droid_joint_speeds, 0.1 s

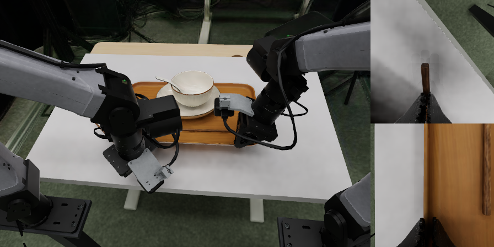R joints 29 87 51 -51 -26 -60, 184 -123 63, -18 41 -89, 98 2 -19, 9. L joints -64 90 49 -52 -11 65, 129 117 28, 15 13 -98, -76 65 -3, 5. Camera -167 -67 560, 62 12 -78, 11 -99 -6

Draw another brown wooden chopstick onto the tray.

[0.00, 0.00, 0.00, 0.00, 0.00, 0.00, 1.00, 0.03, 0.09, 0.11, -0.10, 0.04, -0.60, 1.00]
